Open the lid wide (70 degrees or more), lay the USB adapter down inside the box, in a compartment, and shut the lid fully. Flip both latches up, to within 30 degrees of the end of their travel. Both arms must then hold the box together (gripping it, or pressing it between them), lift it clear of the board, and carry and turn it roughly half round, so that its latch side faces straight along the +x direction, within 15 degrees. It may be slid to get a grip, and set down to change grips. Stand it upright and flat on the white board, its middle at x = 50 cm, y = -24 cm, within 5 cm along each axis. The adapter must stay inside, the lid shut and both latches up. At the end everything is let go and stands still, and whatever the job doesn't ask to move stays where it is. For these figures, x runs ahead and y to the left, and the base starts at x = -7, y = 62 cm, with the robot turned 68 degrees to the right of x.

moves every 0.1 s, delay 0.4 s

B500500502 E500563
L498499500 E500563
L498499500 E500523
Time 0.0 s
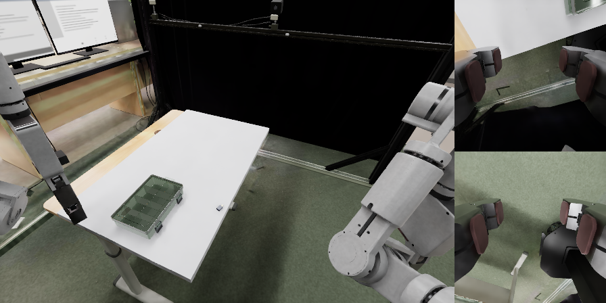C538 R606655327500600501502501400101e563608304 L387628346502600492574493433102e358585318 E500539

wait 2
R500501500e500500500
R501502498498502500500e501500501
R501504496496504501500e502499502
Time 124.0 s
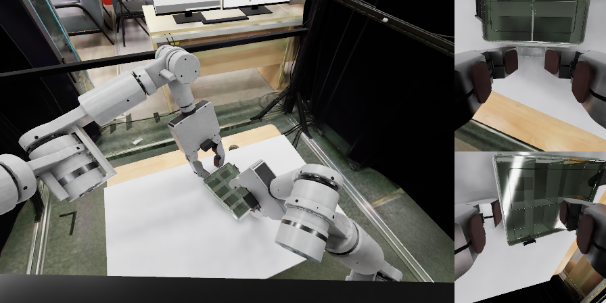C551 R514675338482590540442457569101e581638271 L485680370523597488427509432040e407588323 E500550

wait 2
R499499501 L501499499
R498499502 L502499498
R498499502 L502499498
R498499502 L502499498
R499499501e503497506 L502499498
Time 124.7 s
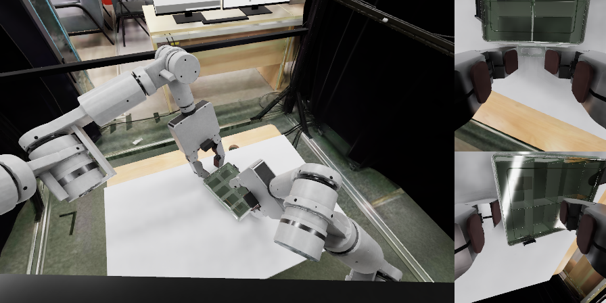C551 R514675339482590540442457569101e581638271 L485680370523597488427509432040e407588323 E500550

Re504498506 L501499499
hold
hold
hold
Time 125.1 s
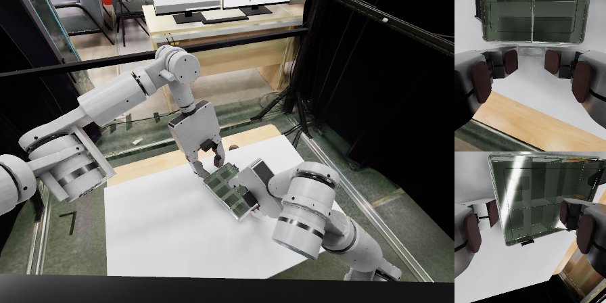C551 R513675339482590540442458569101e580638272 L485680370523597489427509432040e407588323 E500550

R499499501 L501500499
R498499501 L502500499
R498500501 L502500499
R499500501 L501500498
L501499498
Re503498505
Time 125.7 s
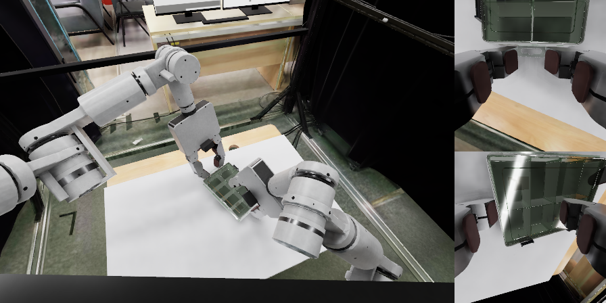C551 R514675340482590540442458570101e581637273 L485680369523597489427509432040e407588323 E500550

Re503498505
hold
hold
hold
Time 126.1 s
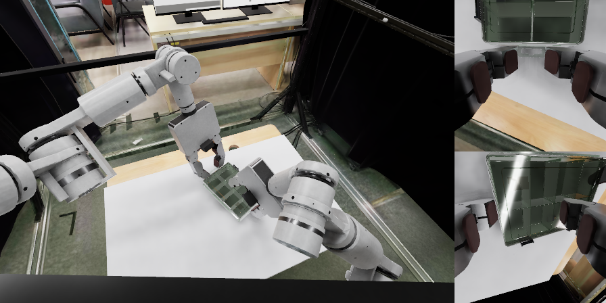C551 R514675340482590540442458570101e581637273 L485680369523597489427509432040e407588323 E500550

R499497501 L501498499
R499495501 L502496499
R499492501 L502492499
R499489501 L502490499
R498485501 L501486500
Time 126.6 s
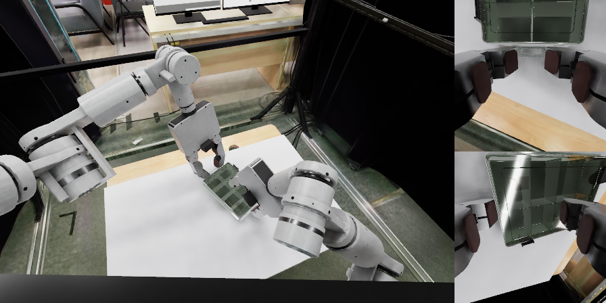C551 R514675340483590540442458570101e582637274 L485680369523597489427509432040e407588323 E500550

R498481501e495489515 L501482500
R498482501e497489516 L501483500
R499485502 L502486500
R499492501 L502492499
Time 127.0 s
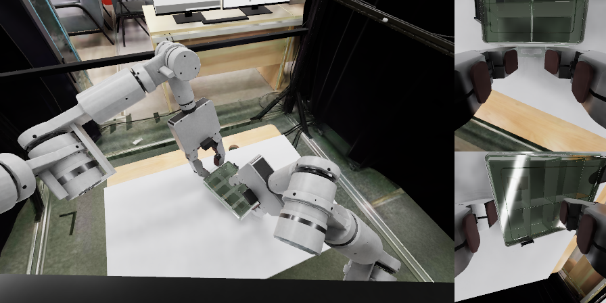C551 R514672340483590540442458570101e580635276 L485677369523597489427509432040e407586323 E500550

R498497500 L501497499
R499499501
hold
hold
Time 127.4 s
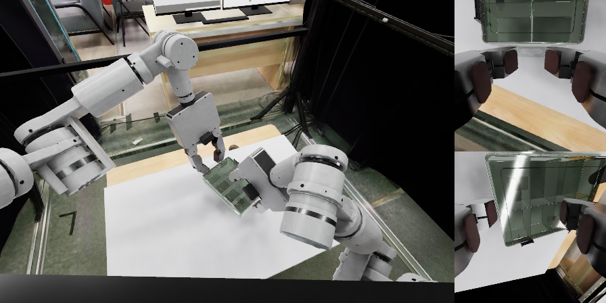C551 R514666340483590540441458570101e578632281 L485671369523597489427509432040e407584324 E500550

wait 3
R503499504500497500500 L502500500500496500500
R507499509500493500500 L503500502500493500500
R508499510500494501500 L503500501500493500500
R508499510500495501500 L504500501500493500500
R509499511500494500500 L504500501499493500500
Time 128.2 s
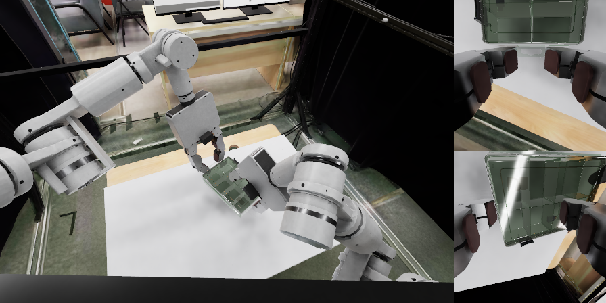C551 R514666340483590540441458569101e579632281 L485670369523597489428509432040e407584324 E500550

R509499511500493500500e522496510 L504500501499492500500
R510499511500493500500e523496509 L504499501500492499500
R509499510501495500500 L504499500500494499500
R507499509500495501500 L504500500500494500500
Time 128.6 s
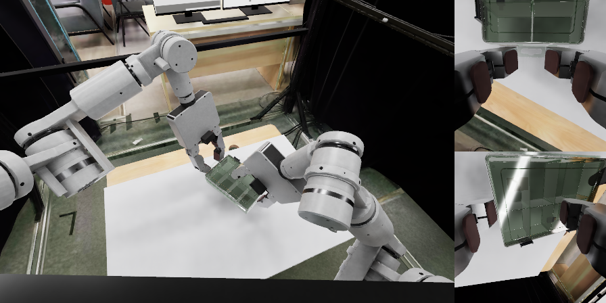C551 R517666344478590537434458563101e585631284 L486670370523597491435509424040e406586324 E500550

R508499511500493500500 L504500501500493500500
R509499512500493500500 L504500501500492500500
R509499511500493500500 L504500501500492500500
R507499509500495500500 L504500500500494500500
